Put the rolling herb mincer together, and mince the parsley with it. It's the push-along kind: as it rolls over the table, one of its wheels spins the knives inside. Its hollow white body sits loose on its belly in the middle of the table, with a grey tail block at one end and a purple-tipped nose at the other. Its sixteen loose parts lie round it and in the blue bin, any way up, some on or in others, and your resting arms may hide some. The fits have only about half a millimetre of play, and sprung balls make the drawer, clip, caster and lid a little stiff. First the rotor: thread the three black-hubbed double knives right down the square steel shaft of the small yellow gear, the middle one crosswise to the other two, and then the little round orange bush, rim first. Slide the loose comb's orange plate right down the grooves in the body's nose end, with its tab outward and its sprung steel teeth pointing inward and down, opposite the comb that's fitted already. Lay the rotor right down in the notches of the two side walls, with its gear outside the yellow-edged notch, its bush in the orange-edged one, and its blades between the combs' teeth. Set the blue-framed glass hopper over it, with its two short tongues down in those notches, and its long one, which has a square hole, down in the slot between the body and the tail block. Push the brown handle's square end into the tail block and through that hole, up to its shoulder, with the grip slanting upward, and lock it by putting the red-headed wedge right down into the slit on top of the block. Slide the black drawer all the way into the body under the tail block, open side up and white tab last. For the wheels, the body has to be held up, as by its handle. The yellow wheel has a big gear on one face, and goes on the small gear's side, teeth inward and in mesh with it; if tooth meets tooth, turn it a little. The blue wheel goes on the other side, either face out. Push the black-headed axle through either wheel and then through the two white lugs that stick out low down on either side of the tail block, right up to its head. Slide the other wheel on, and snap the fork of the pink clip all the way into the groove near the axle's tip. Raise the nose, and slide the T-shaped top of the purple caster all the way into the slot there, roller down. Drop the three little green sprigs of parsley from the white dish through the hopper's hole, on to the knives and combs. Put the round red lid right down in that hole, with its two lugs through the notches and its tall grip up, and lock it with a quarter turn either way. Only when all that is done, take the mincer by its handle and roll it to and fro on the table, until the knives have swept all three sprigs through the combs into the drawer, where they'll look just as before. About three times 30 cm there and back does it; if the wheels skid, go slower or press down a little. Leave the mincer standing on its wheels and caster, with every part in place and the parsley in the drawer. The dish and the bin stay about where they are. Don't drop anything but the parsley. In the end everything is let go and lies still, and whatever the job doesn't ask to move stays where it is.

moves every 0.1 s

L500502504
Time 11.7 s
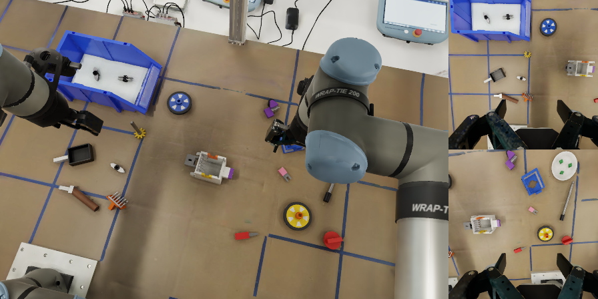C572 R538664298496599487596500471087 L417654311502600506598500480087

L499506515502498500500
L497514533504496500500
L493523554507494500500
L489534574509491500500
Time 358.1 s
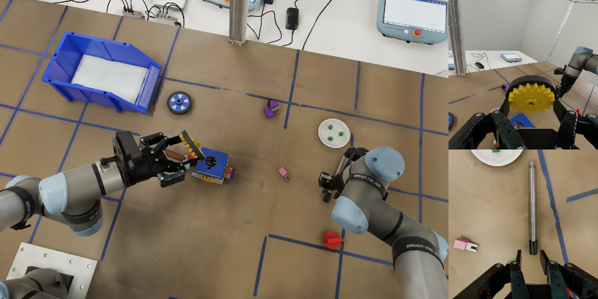C572 R582730287497600497587501451036 L479672306585532541550473418077

R506500495502499497500
R503500497
R501500498
hold
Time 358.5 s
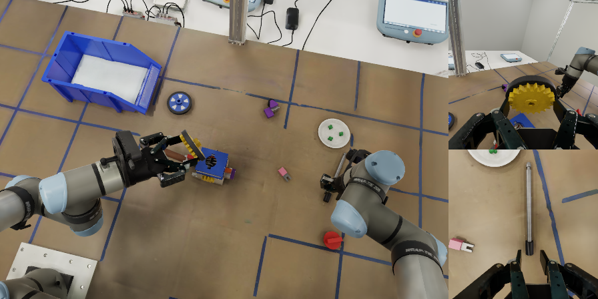C572 R584730286499600498588500452036 L479672306585532541550473418077

hold
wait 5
R500504500
R500507500500499500500
R500511500
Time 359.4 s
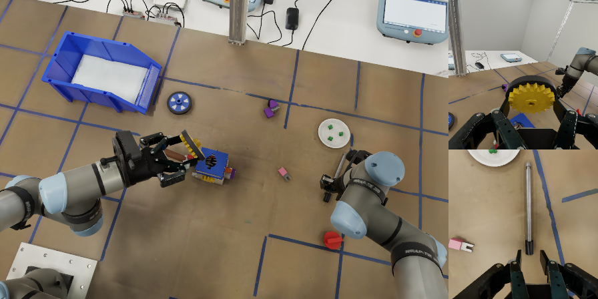C572 R583731286499600498588500452036 L479672306585532541550473418077

R499514499
R499518499
R499521499
R500518499
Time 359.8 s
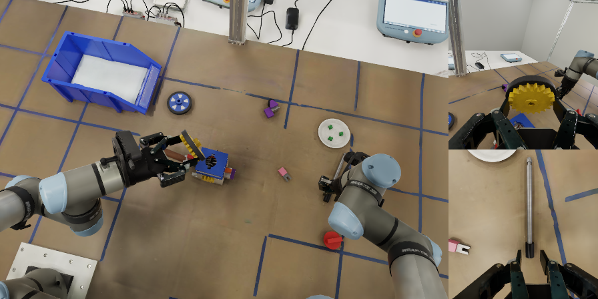C572 R583735286499600498588500452036 L479672306585532541550473418077

R500519500
R500520500
R500517500
R499514499
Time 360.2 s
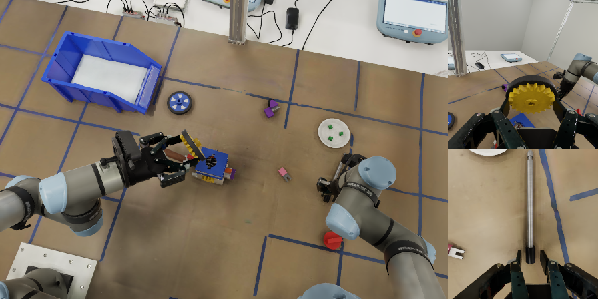C572 R583739286499600498588500452036 L479672306585532541550473418077

R499511499
R499508499
R500507500
R500505500499499500464
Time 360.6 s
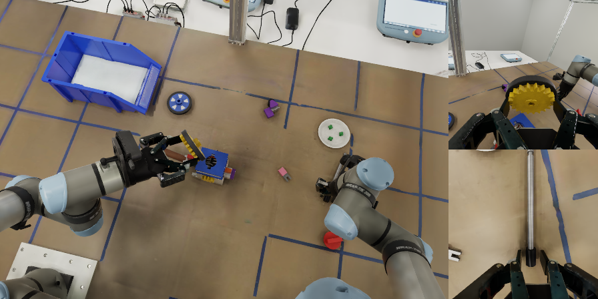C572 R583741286499600498588500452036 L479672306585532541550473418077

R500504500499499500464
R500503500500499500464
hold
R500501501500500500479
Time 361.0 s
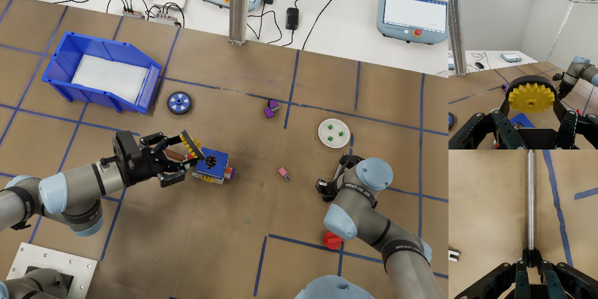C572 R583741285499600498588500453018 L479672306585532541550473418077

R500501500500500500481
R500501500500500500481
R500501500500500500481
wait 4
R499498499
R499495499
R499489499
R499484499
R500478500
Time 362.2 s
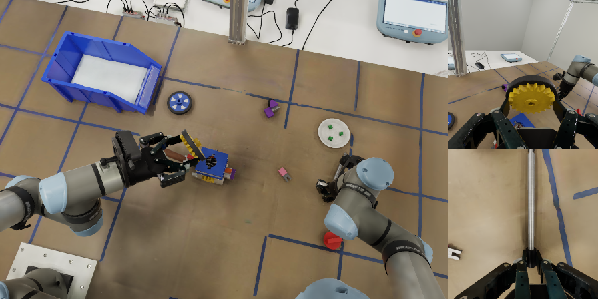C572 R583740285498600498588500453018 L479672306585532541550473418077

R501477501
R501476501
R501475501
R501474501
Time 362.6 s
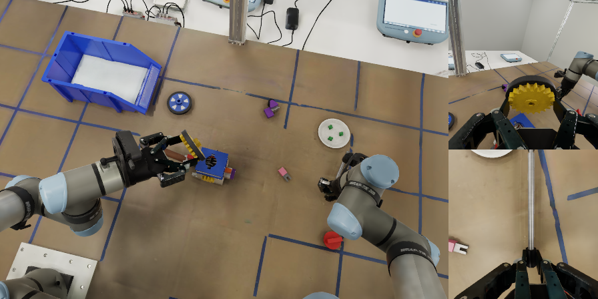C572 R583735285498600498588500453018 L479672306585532541550473418077

R501475501
R501481501
R501487501
R501492501
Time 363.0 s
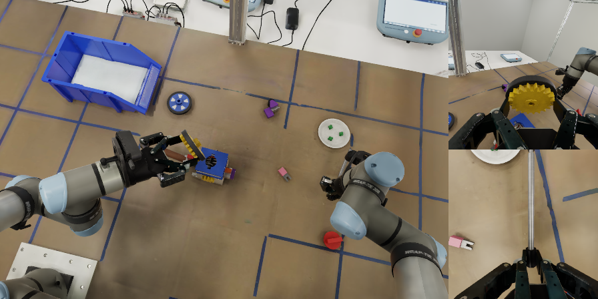C572 R583730285498600498588500453018 L479672306585532541550473418077

R501495501
R501497501
hold
hold
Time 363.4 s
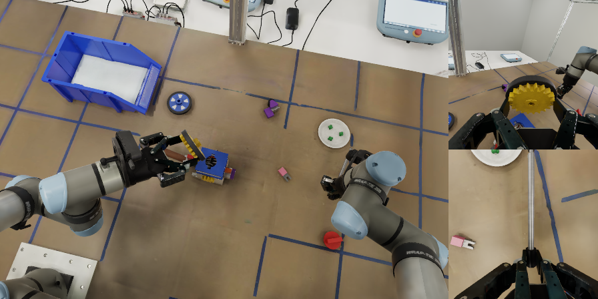C572 R583729285499600498588500453018 L479672306585532541550473418077

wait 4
L499501501499500501490
L497503501497500502490
L494505502495500504490
L491506502493501505490
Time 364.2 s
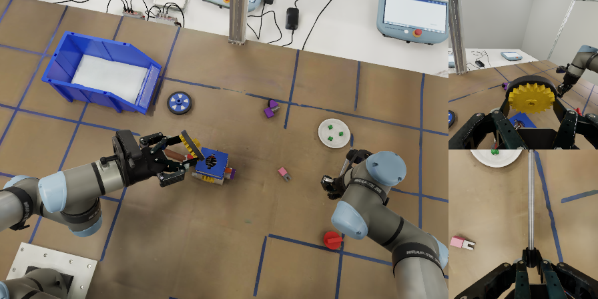C572 R583729286499600498588500453018 L478673307585534541550472418077

L488508502491501506490
L485509500488501507490
L483510498487502508490
L481511495485502508490
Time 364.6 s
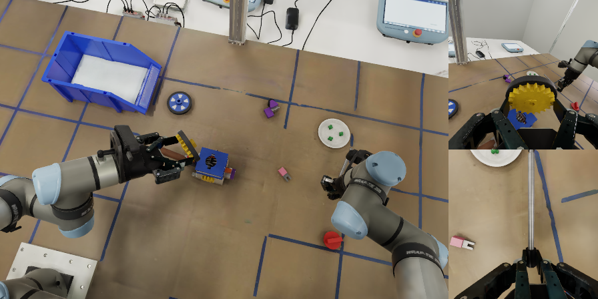C572 R583729286499600498588500453018 L475675307583542536551467421077

L479511491484503508490
L478510487483503507490
L477509483482503507490
L477508479481503506490
